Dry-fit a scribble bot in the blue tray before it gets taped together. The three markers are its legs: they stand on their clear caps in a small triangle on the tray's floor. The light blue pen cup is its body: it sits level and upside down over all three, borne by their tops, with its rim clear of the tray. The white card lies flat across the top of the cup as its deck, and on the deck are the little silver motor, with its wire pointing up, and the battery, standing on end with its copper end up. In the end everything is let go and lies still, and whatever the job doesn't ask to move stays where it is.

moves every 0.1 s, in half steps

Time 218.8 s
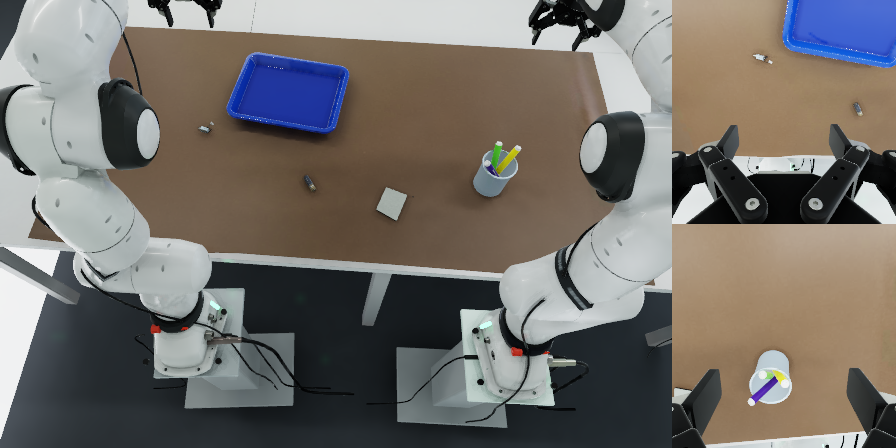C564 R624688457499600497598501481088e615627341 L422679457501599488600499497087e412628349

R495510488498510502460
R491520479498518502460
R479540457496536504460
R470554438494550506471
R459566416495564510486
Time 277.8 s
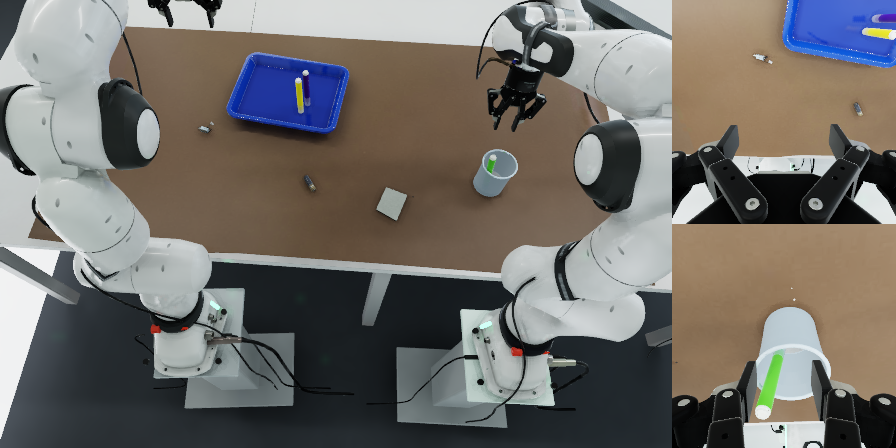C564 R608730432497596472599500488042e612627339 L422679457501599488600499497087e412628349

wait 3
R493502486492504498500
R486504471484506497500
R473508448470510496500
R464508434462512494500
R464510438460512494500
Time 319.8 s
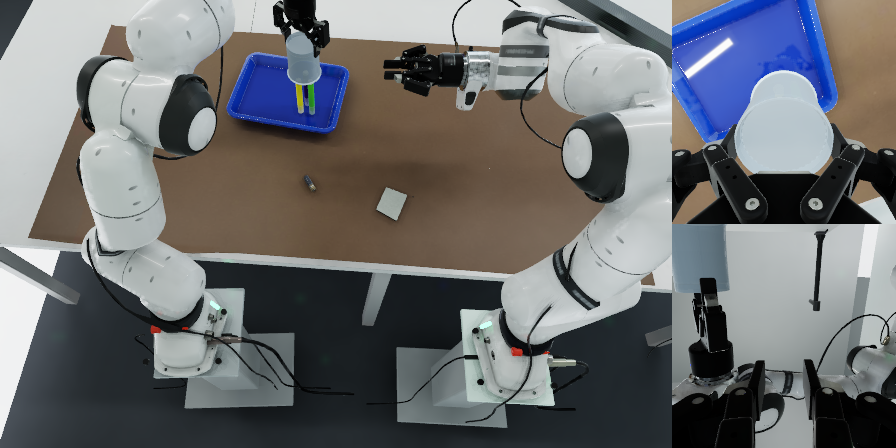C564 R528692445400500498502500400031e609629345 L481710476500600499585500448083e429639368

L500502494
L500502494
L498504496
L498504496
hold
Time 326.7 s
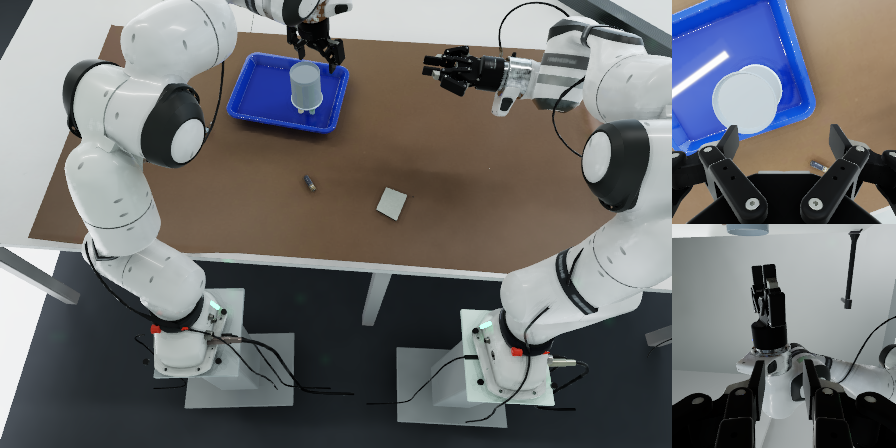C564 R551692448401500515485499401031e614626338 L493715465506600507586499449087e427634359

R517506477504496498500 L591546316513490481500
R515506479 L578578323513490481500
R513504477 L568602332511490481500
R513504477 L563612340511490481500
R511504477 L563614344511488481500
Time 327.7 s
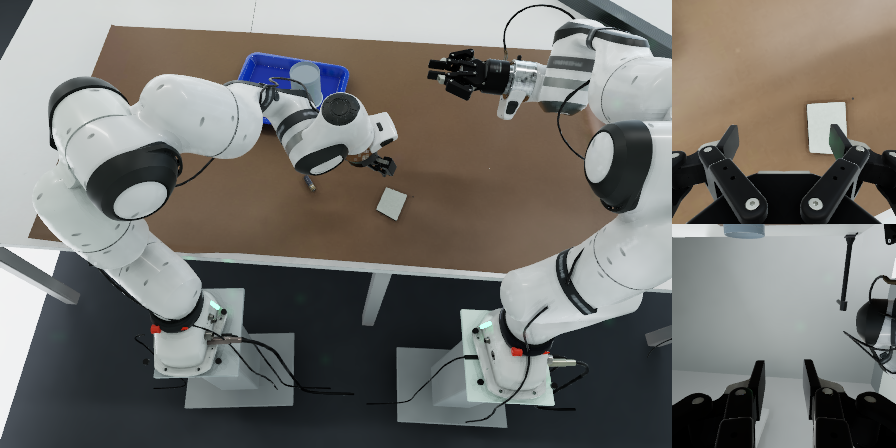C564 R554692446401500514486501401031e615626337 L525748409525593526589489455087e426628341

R496500496 L558586394509494485500
R494502500 L557578410505494486500
R496502502 L542562439501496490500
L532550460498496492500
R500502504 L525532482498498494500
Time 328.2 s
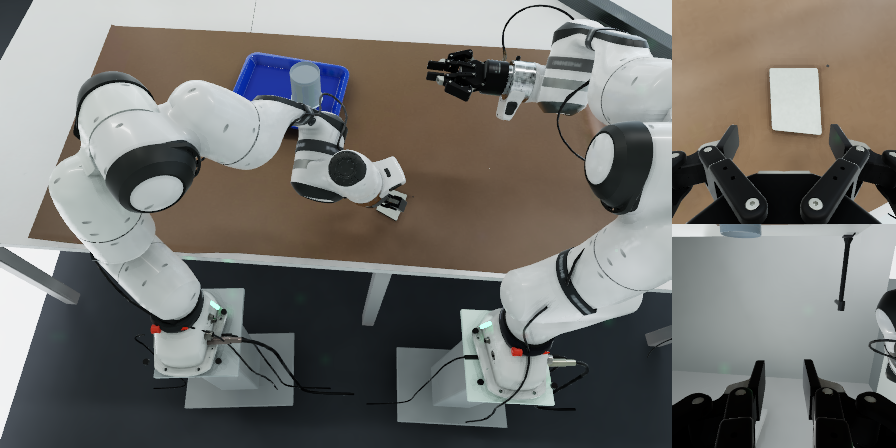C564 R553692445401500513487501401031e615626336 L532759393529591531589486456087e431630345

R502502504 L520522495
R500502504 L516516499
R500502504 L514512501
L514510499
L514510501
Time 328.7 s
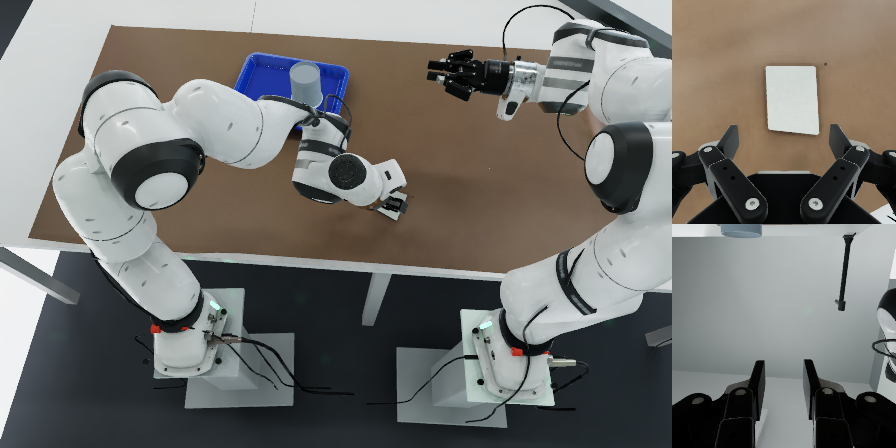C564 R553692445401500513487501401031e615626336 L533760393530590531589485457087e432631346

L512510501
L512510501
L510510499
L508510500
L506506500
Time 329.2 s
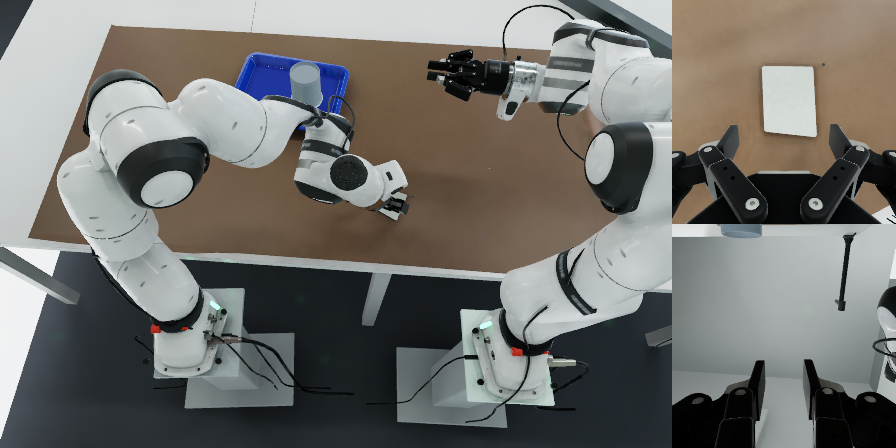C564 R553692445401500513487501401031e615626336 L535762393531590530589484457087e433632347

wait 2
L498496500
L498496500
L496496500
L496496500
L496496500
L496496500
L496496500
L496496500
L496496500
L496496500
L496496500
L496496500
L496496500
L496496500
L496498498
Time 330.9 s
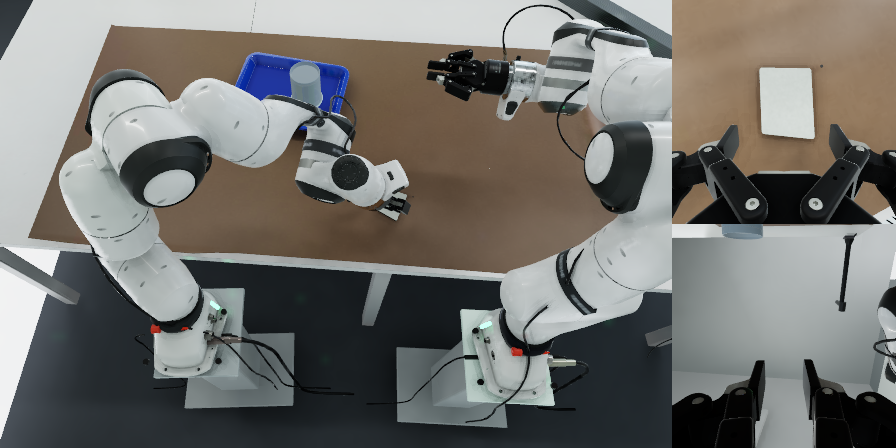C564 R553692445401500513487501401031e615626336 L535762393531590530589484457087e434632348

L496500498
L496502498
L496502498
L496502498
L498504502494498506500
L502506506489498513500
L511510513479500523500
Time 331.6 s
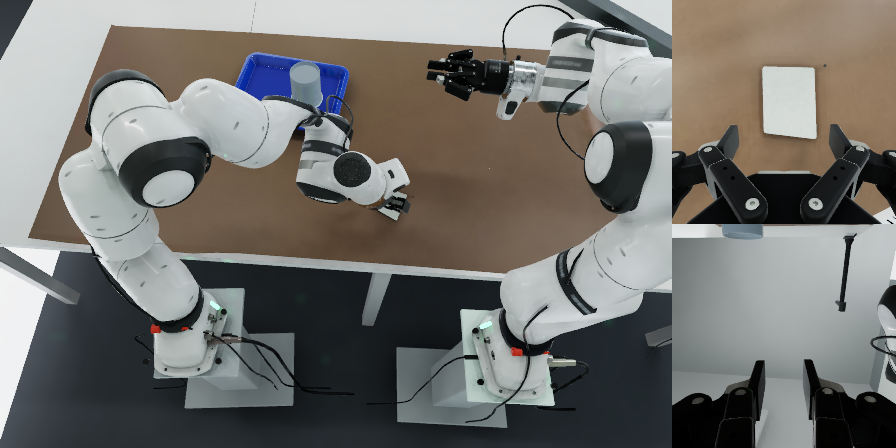C564 R553692445401500513487501401031e615626337 L534762394528592528590485459087e434632348

L521512519470502532500
L533514522464504534500
L547520521460504534500
L555530517460504530500
L557538513459502524500
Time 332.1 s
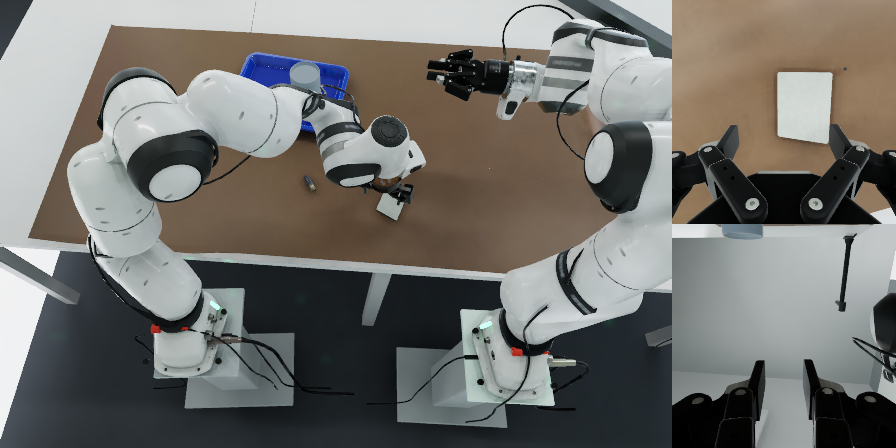C564 R553692445401500513487501401031e615626337 L534760398506599514592500461087e437634352

L554548505467502516500
L548552501473502510500
L540554494478502503500
L531550490482504501500
L527542488484504501500
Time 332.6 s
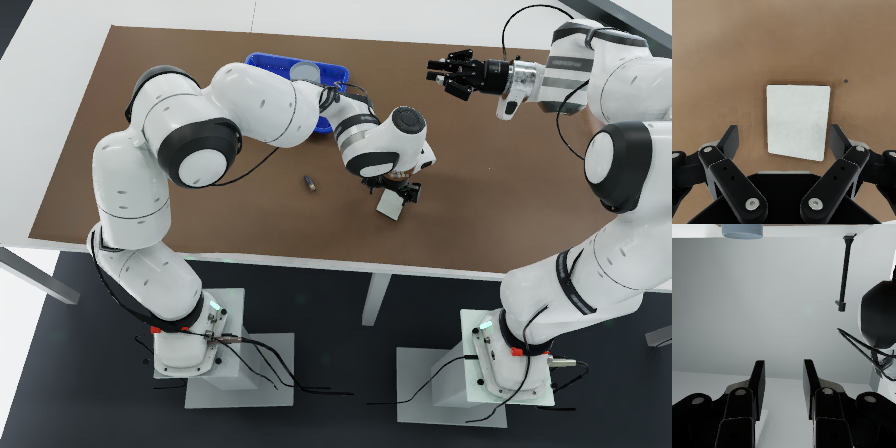C564 R553692445401500513487501401031e615626337 L537766400500600505592502461087e443640360

L525534490488504499500
L525528490488504499500
L526526492490504499500
L526526492490504499500
L526526492490504499500
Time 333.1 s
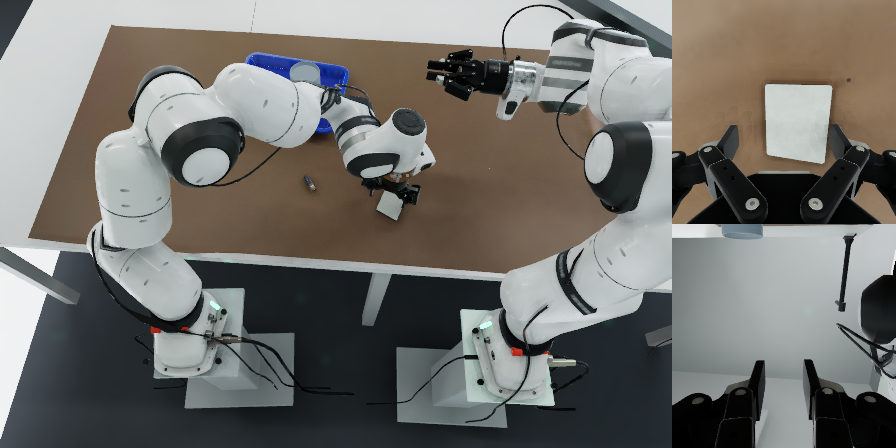C564 R553692445401500513487501401031e615626337 L537768399499600504592502461087e444641361

L526526494490504497500
L526524494490504497500
L526522494490502497500
L526522494490502497500
L526522494490502497500
L524522495490502497500
L520518495492502498500
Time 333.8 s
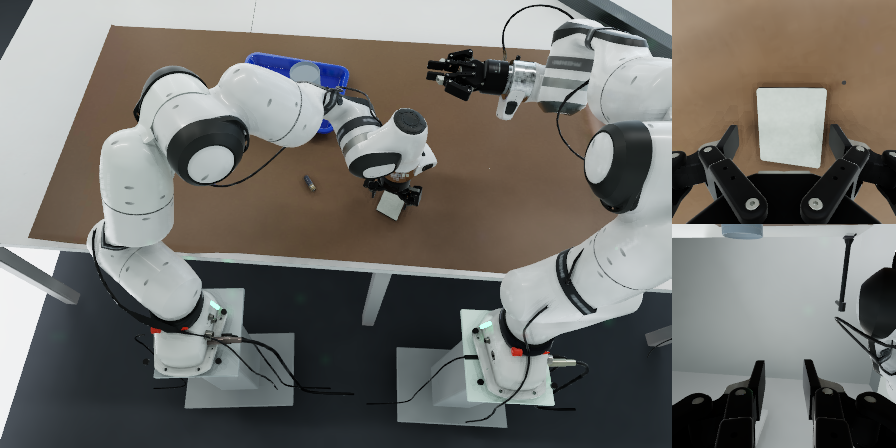C564 R553692445401500513487501401031e615626337 L539770399500600501592500460087e445642362

L514510495
L506502496
L500494496
L496492496
L492492498
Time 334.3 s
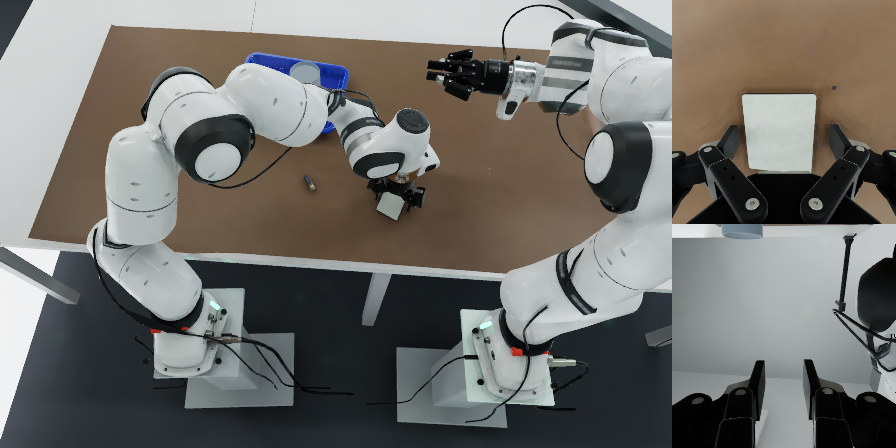C564 R553692445401500513487501401031e615626337 L542772399501600499592499460087e447644364

L490494499
L490494501
L490494501
L490494501
L492494500
L492494498
L494496498
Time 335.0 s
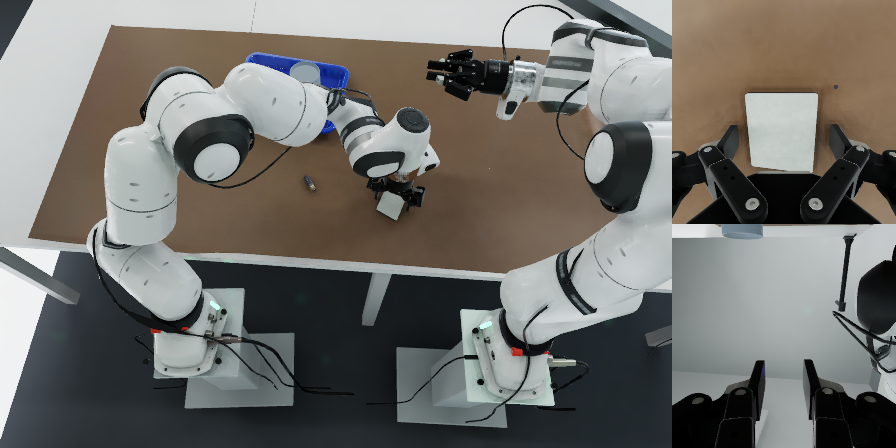C564 R553692445401500513487501401031e615626337 L541771399500600499592499460087e447644364

L494498498
L496500496
L496502496
L496502496
hold
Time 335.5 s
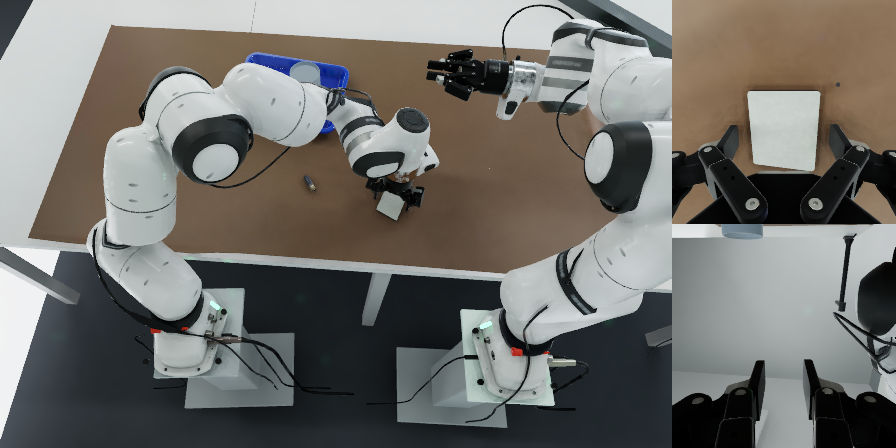C564 R553692445401500513487501401031e615626337 L540771399500600500592500460087e446643363

hold
hold
hold
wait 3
L502502502500500498460
L502502500500500498460
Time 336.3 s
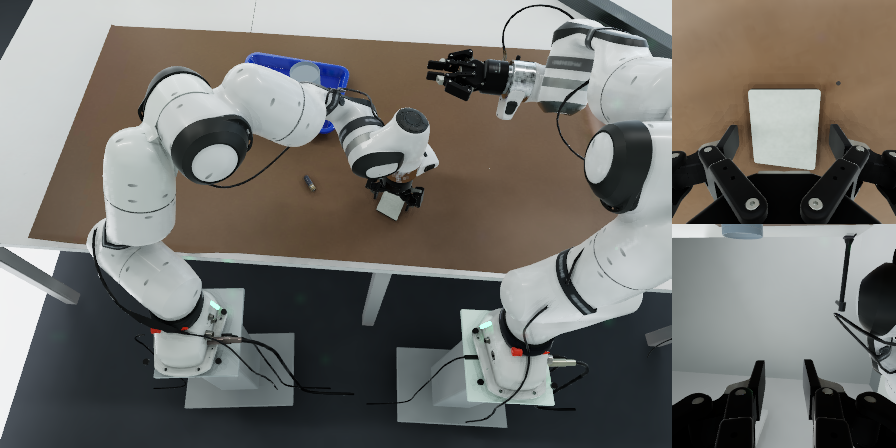C564 R553692445401500513487501401031e615626337 L540771399500600500592500460079e446643363

L502502500500500500460
L500502500500500500460
L498498500500500500460
L498500500500500500460
L500498500500500500460
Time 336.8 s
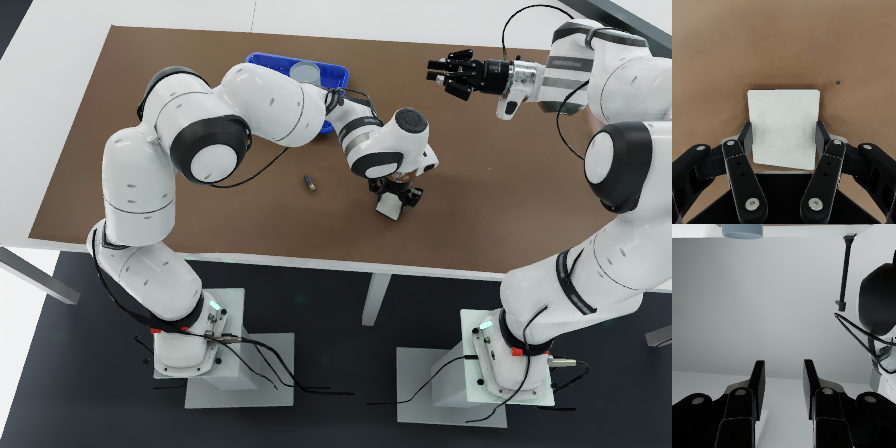C564 R553692445401500513487501401031e615626337 L540771399500600500592500460062e446642363

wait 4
L498476502
L496456504
L476426529
L453406553
L427392584
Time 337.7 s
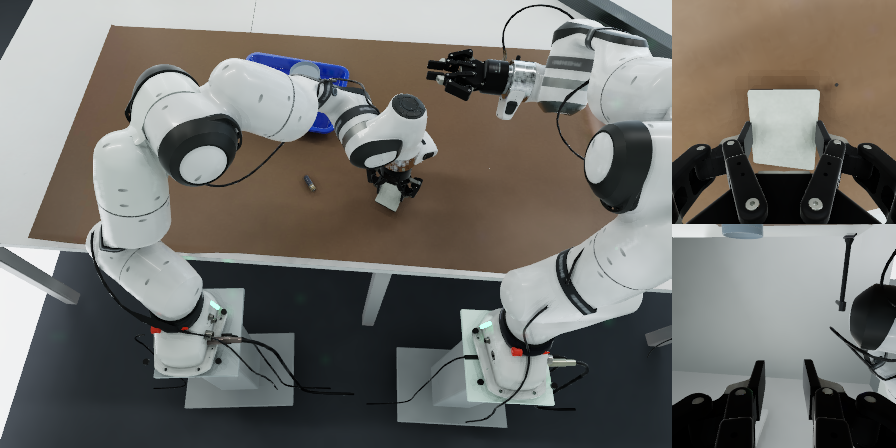C564 R553692446401500513487501401031e615626337 L538761403502600500592498461062e442639360

L410386606
L403388614
L401390616
L405392616
L411392619
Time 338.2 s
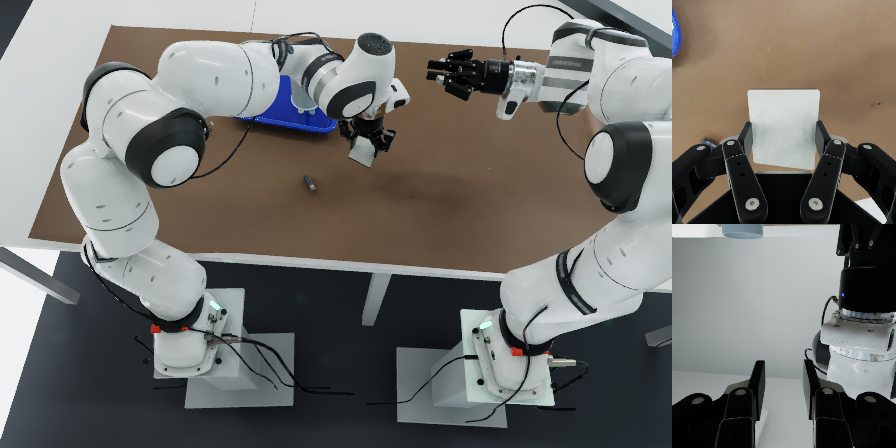C564 R553692446401500513487501401031e615626337 L519741424501600501592499461062e431633355

L415390621
L417390623
L415396627
L414400631
L410430640
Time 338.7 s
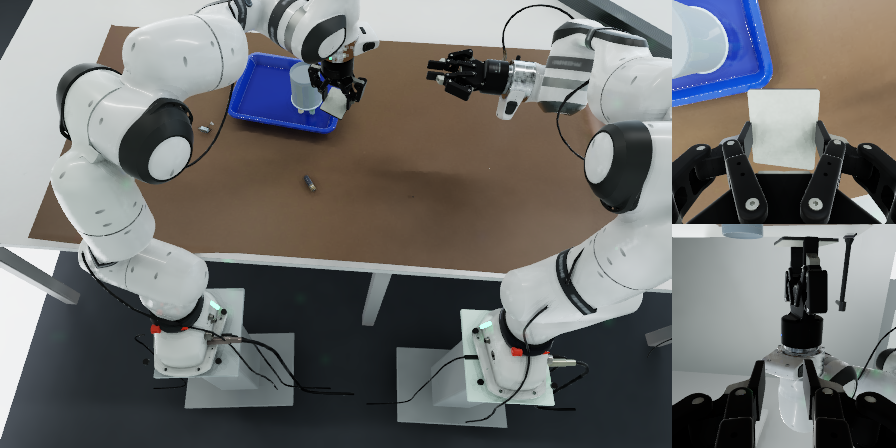C564 R553692445401500513487501401031e615626337 L500721447501600502592500460062e426632355

L406458646
L414492643
L422518639494500502490
L443538620492500502490
L456548603494502502490
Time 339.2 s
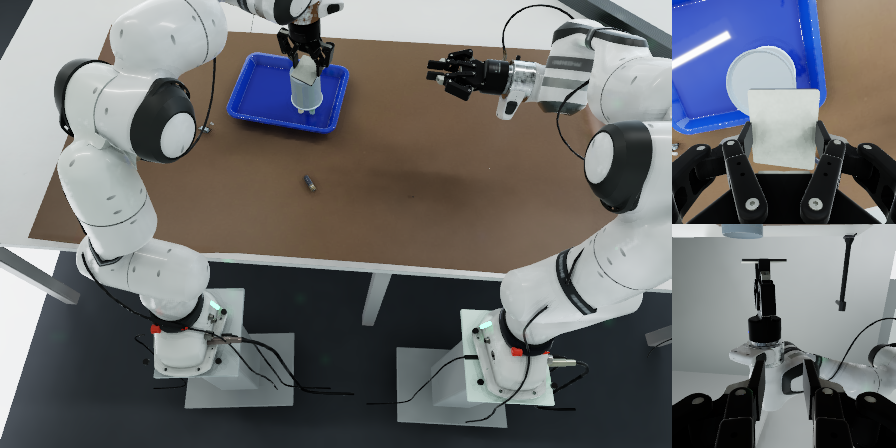C564 R553692445401500513487501401031e615626337 L483718468501600501592499461062e424635363

L476550576494502504490
L489546553
L498534538
L500526530
L500518530
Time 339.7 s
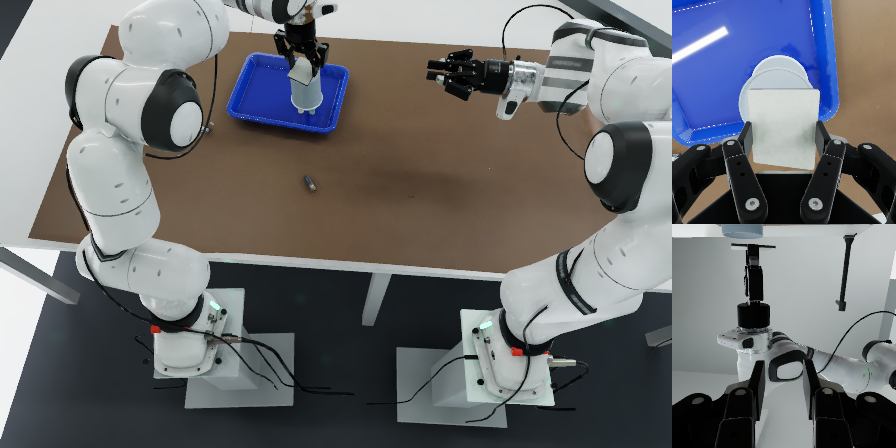C564 R553692445401500513487501401031e615626337 L481724472502600498592498461062e424638369

L500512530
L500512530
L500512530
L500512530
L500512530
L500512528
L499508522
L501504514
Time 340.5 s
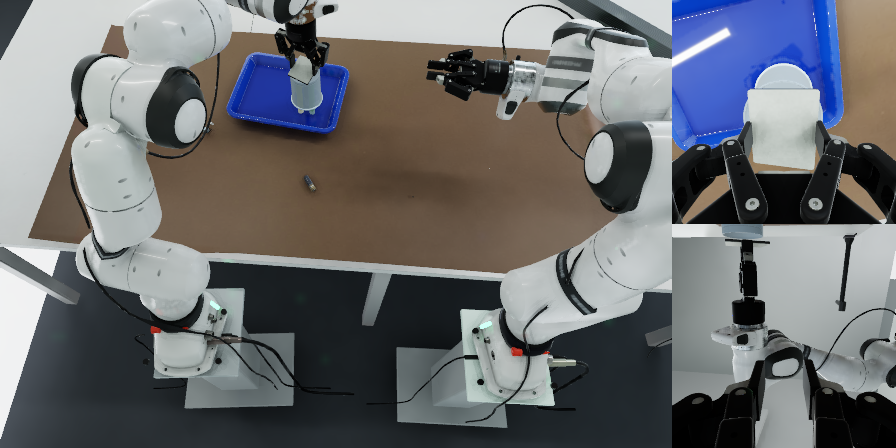C564 R553692445401500513487501401031e615626337 L481726476501600499592499460062e425640372

L500498506
L500494498
L498492494
L496494492
L494496492
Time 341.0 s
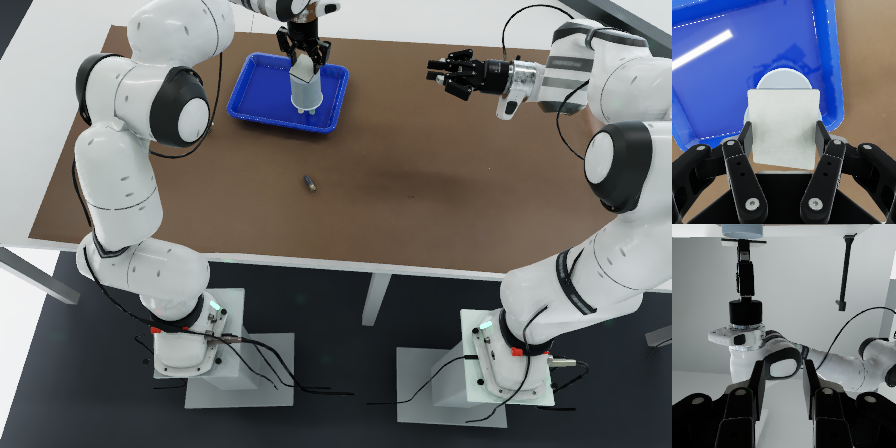C564 R553692445401500513487501401031e615626337 L481726477500600499591500459062e426640373

L494498492
L496498494
L498498494
L498498494
L498498494
L498498494
L498498494
L498500494
L498500494
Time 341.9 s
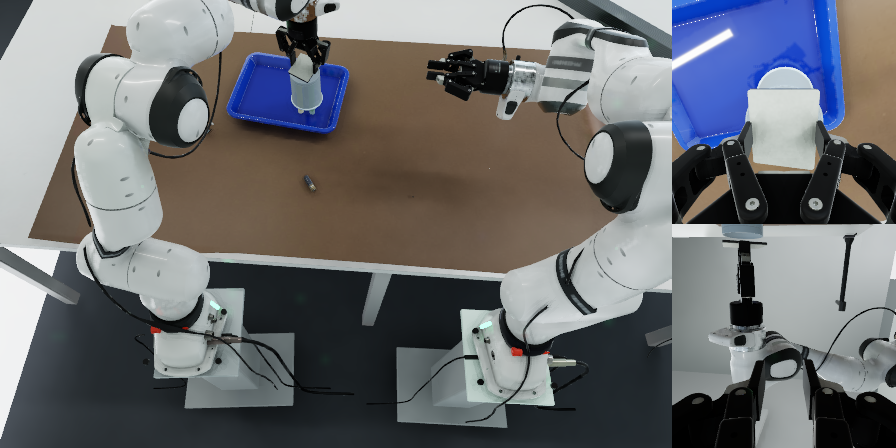C564 R553692445401500513487501401031e615626337 L481725476499600499591500459062e425640372

L498502494
L498504496
L500502498
hold
hold
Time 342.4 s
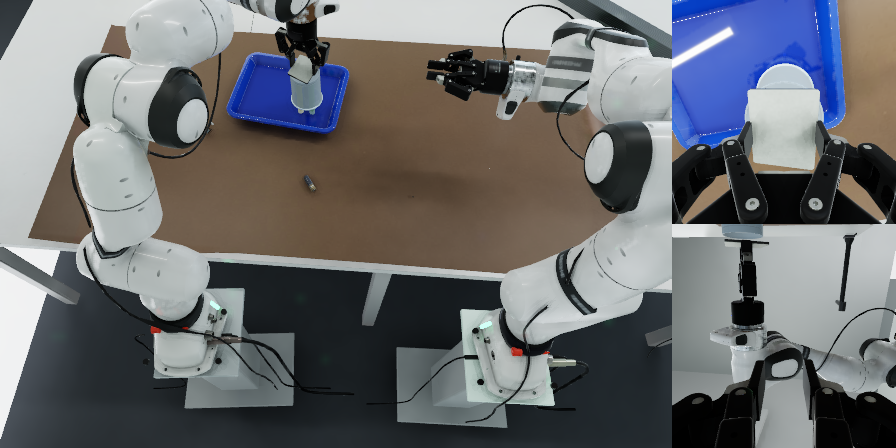C564 R553692445401500513487501401031e615626337 L480726476499600499592500460062e425640372

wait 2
L502506502
L502510502
L502514504
L502518504
L502514504
L500510506
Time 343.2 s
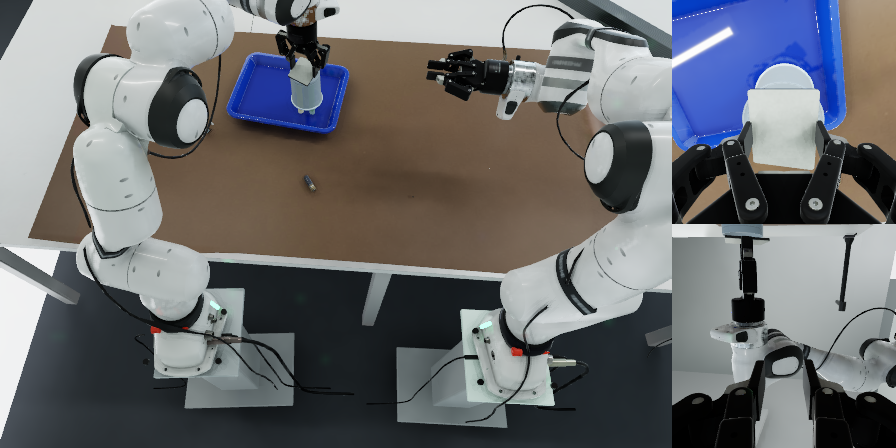C564 R553692445401500513487501401031e615626337 L481727475499600499592500460062e425640372

L500506506
L500504506
L500504506
L502504506
L500504506
L500504506
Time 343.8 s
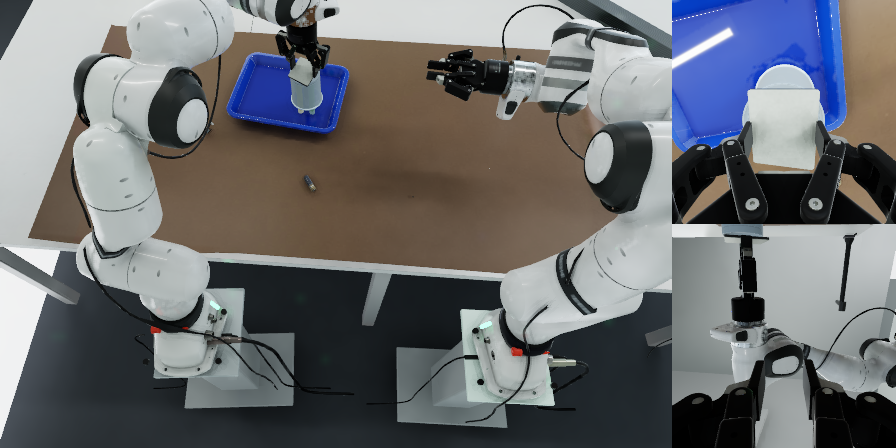C564 R553692445401500513487501401031e615626337 L480728475499600499592500460062e425640372

L500504504
L502504504
L502502502
L502502502
L502502502
L502502502
L502502502
L502502504
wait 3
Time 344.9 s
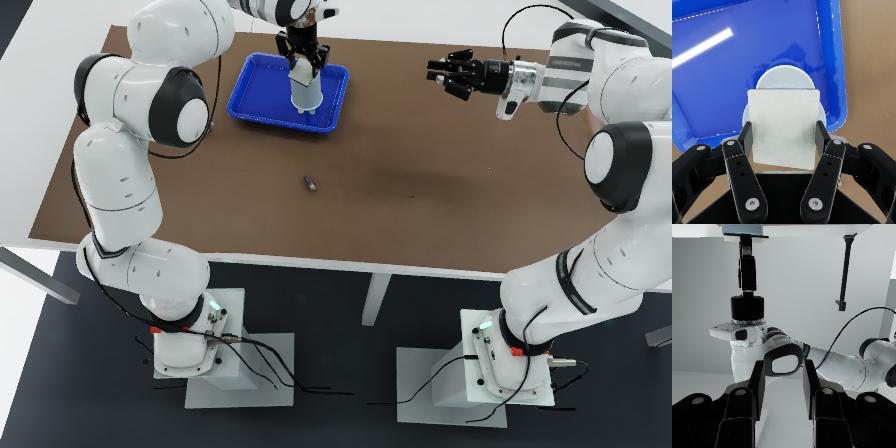C564 R553692445401500513487501401031e615626337 L480728476499600499592500460062e425640372

hold
hold
hold
hold
hold
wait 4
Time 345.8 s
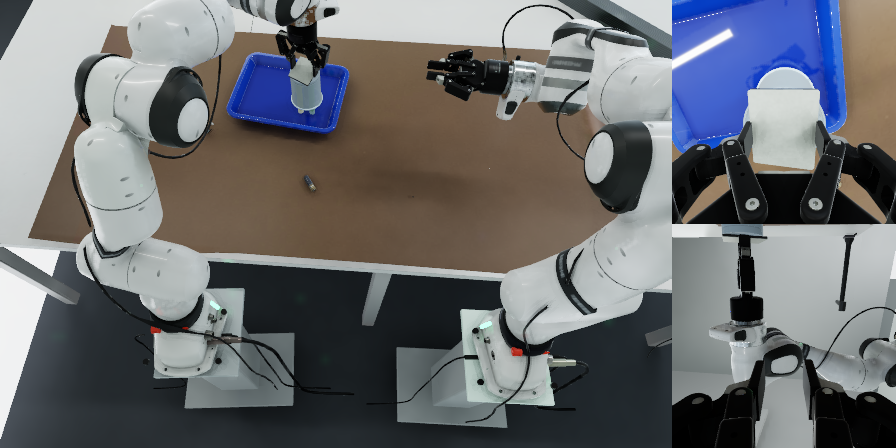C564 R553692445401500513487501401031e615626337 L481728476500600499592500460062e425640372

hold
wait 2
L500500496500500500525
L500500496500500500525
L500500496500500500525
L498500496500500500522
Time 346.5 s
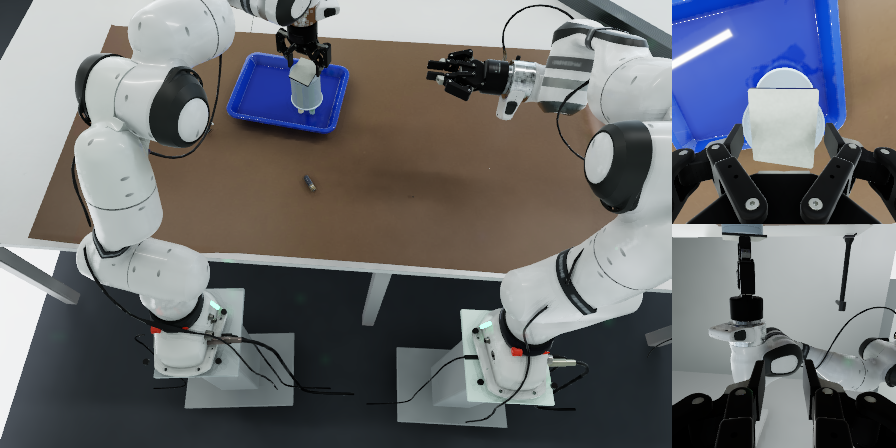C564 R553692445401500513487501401031e615626337 L481728476500600499592500460083e425640372

L498500498500500500508
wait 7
L498478496
L498456496
L484436493500512500500
L471418492500522500500
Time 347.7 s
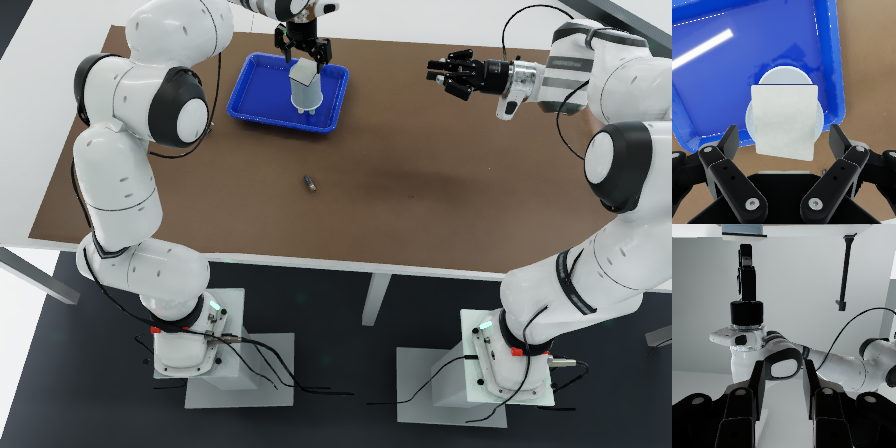C564 R553692445401500513487501401031e615626337 L480724476499600499591500458087e425639371

L423426481500544500500
L380440469500560498500
L347466459500572498500
L330490444498576496500
L340532435498578494500
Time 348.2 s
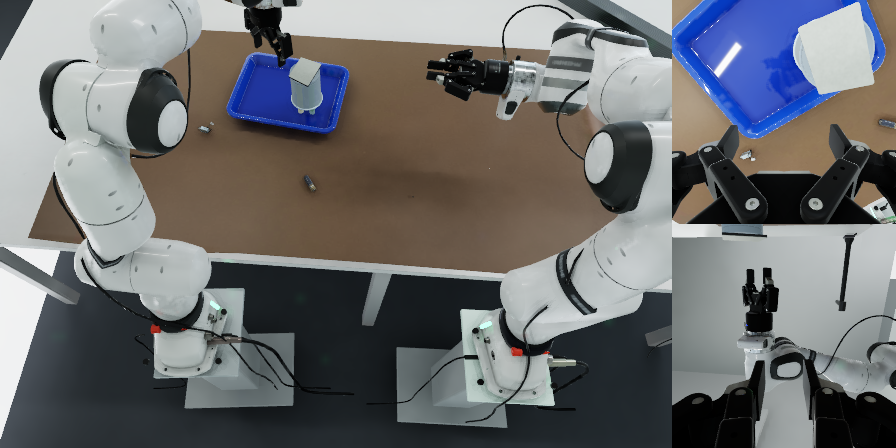C564 R553692445401500513487501401031e615626337 L456716474496600499567502425087e418634363

L352564435500580492500
L362590438499580490500
L368602440499578490500
L368602444499578490500
L371600446501576490500
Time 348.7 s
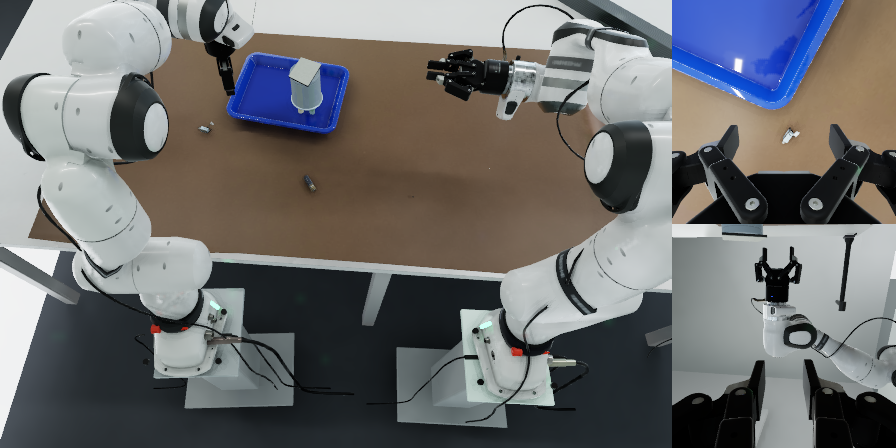C564 R553692445401500513487501401031e615626337 L428734467496600497519498402087e413630355

L379590451503572490500
L387582455503568490500
L412568461503558490500
L432558468503550490500
L463542480505536490500
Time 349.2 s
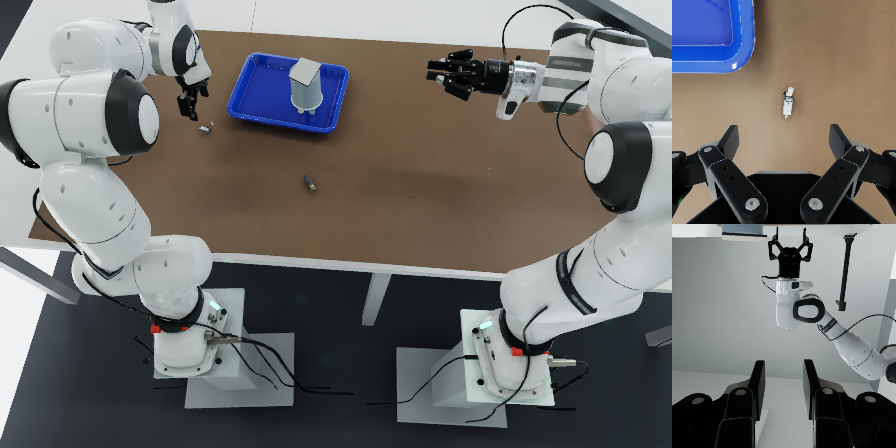C564 R553692445401500513487501401031e615626337 L407750460497600497478496402087e410630355

L485532489506524492500
L500522496506514492500
L506516500504510492500
L504510504504504492500
L504506506504502492500
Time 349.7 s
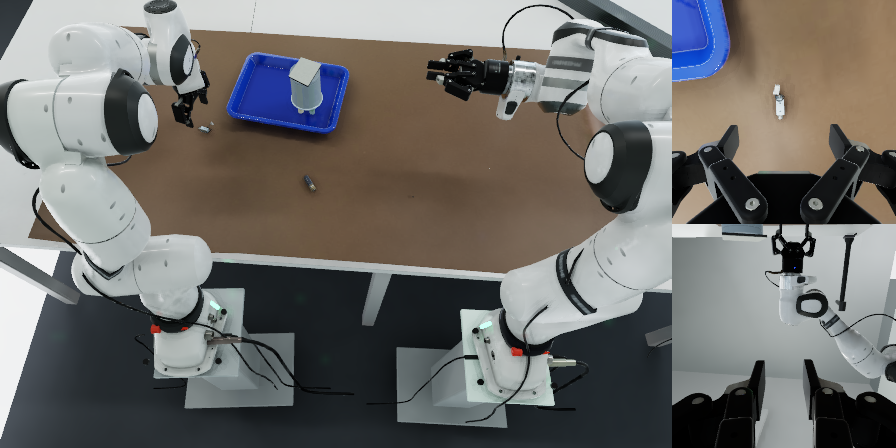C564 R553692445401500513487501401031e615626337 L406753459497600498468497405087e409630355

L504506508504500492500
L504506506504498492500
L504506506504498492500
L504506508504498492500
L502504506504498494500
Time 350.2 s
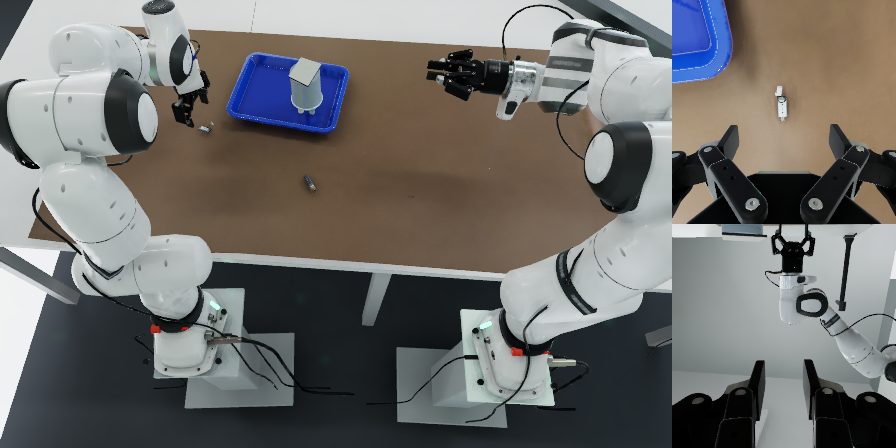C564 R553692445401500513487501401031e615626337 L406754459499600499468498405087e409630355

L502502504
hold
L506500500
L506500500
L504498500
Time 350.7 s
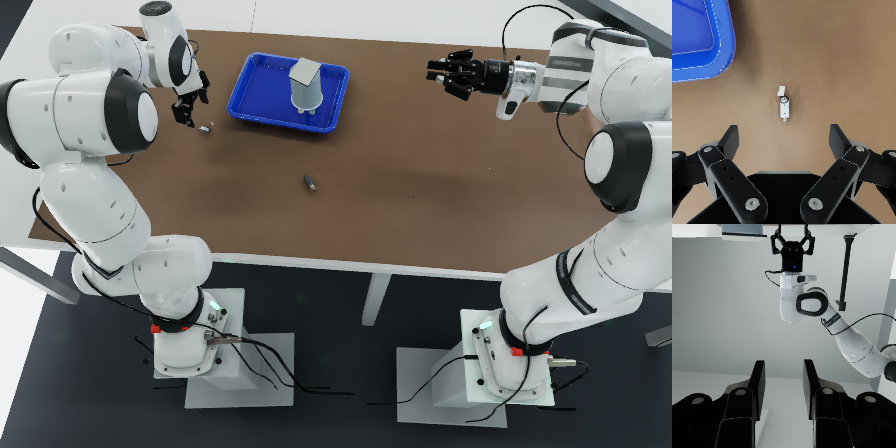C564 R553692445401500513487501401031e615626337 L406754460500600499469500405087e409630355

hold
hold
hold
hold
L500512500500500500473
L500526500500500500473
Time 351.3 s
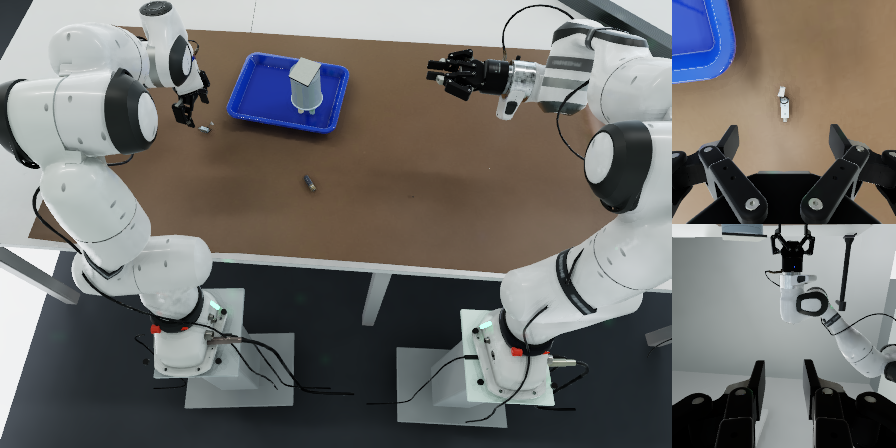C564 R553692445401500513487501401031e615626337 L406754459500600500468500405079e409630355

L500540500500500500473
L500548500500500500488
L500550502
L500548502
L500542502
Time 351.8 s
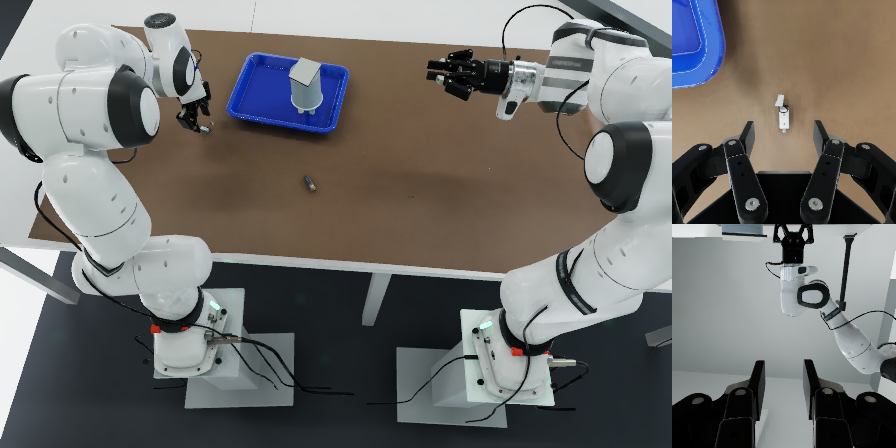C564 R553692445401500513487501401031e615626337 L406762459501600500469500405060e409632359

L498538502
L498530502
L498524502
L500518502
L500514502
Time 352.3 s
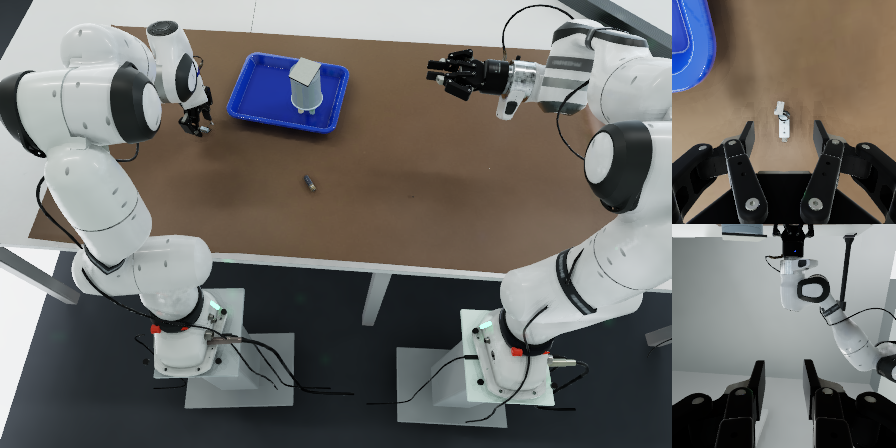C564 R553692445401500513487501401031e615626337 L406766459501600500469500405060e408633362

L500510502
L500510502
L500508502
L500506500
L500506500
L500506500
L498504502
L498504502
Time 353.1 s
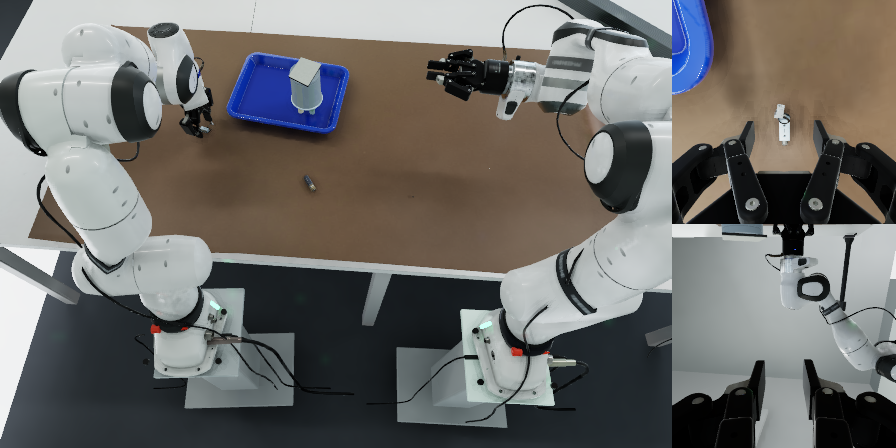C564 R553692445401500513487501401031e615626337 L406768459501600500469500405060e408633363

hold
hold
hold
hold
hold
L498498502498500502460
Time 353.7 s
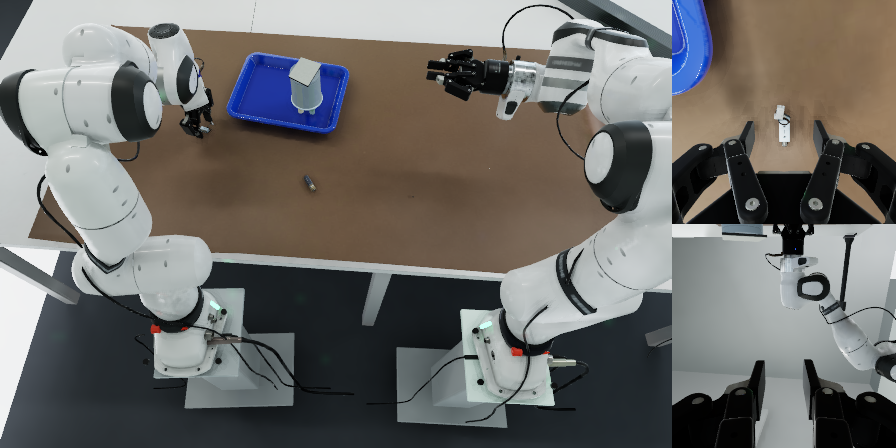C564 R553692445401500513487501401031e615626337 L406768459501600500469500405060e408633363

L498498502498500502460
L498498502498500502460
L498498502500500502460
L500498502500498500471
L500498502500498500480
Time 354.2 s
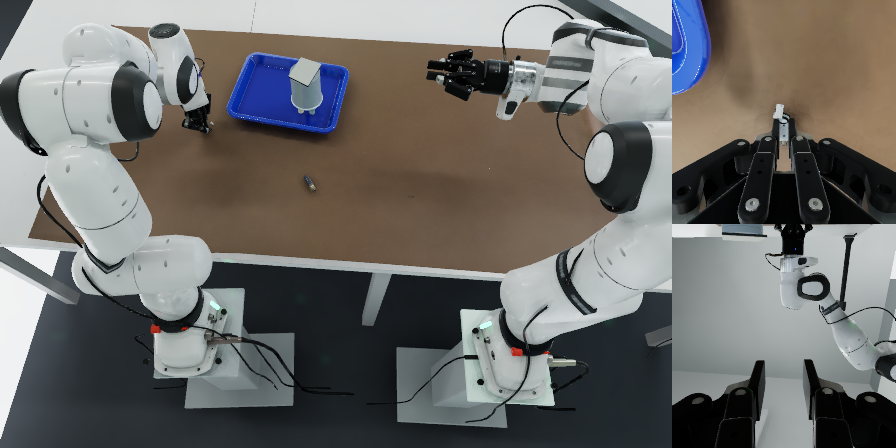C564 R553692445401500513487501401031e615626337 L406768459500600500468500405010e408633363

L500498502500498500490
L500498500498498500490
L500500500498500500490
hold
hold
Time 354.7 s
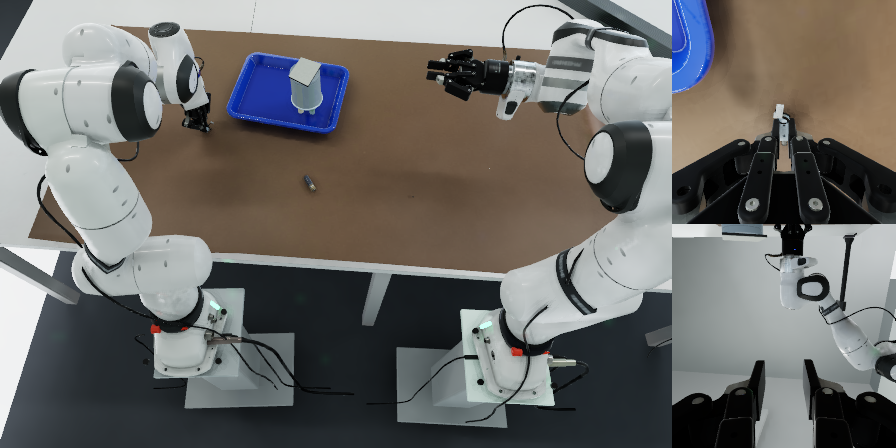C564 R553692445401500513487501401031e615626337 L406768460500600499469500405010e408633363

hold
hold
L502480500
L504458500
L522420505502494498490
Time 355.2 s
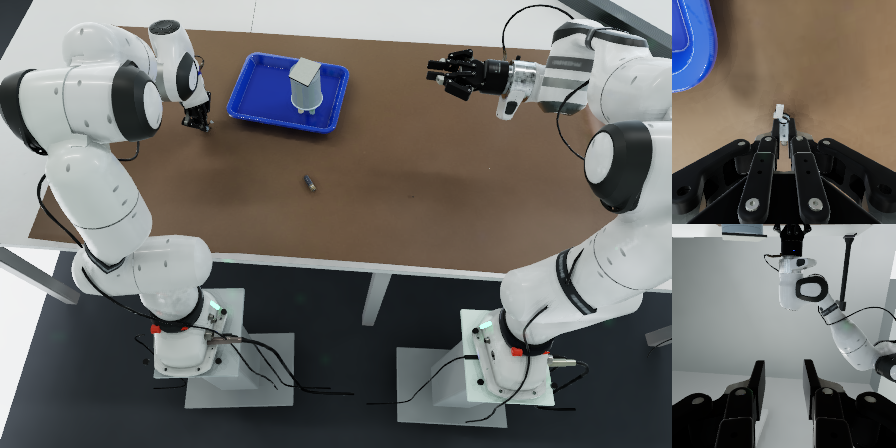C564 R553692445401500513487501401031e615626337 L406766460500600498469498405010e409633362

L540388506502488498490
L577362511504478498490
L607348514504472498490
L629348518504468498490
L637356520502468498490
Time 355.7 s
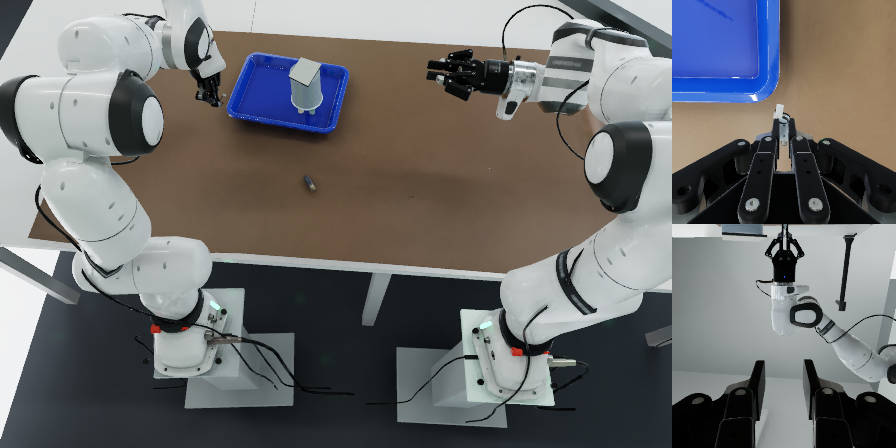C564 R553692445401500513487501401031e615626337 L421743465500600499484499401010e412630356

L636366524502466498490
L634372528502466498490
L636384534502466498490
L640392538500468498490
L653424545500468500490
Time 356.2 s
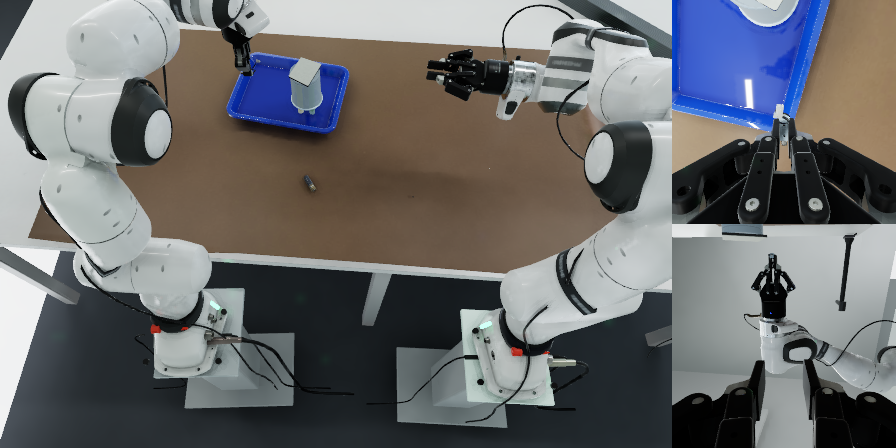C564 R553692445401500513487501401031e615626337 L447720470500600501506501400010e416631355

L664454554500468500490
L662484559498470498490
L656502557498472496490
L629516552498478496490
L605522544498482498490
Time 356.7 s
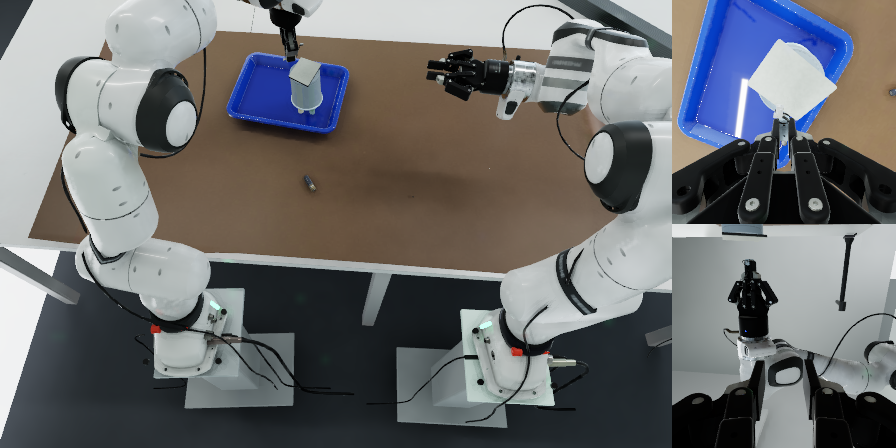C564 R553692445401500513487501401031e615626337 L474717477500600501525501403010e422637368

L568526530498490498490
L541524520
L521518511
L512510505
L510502501
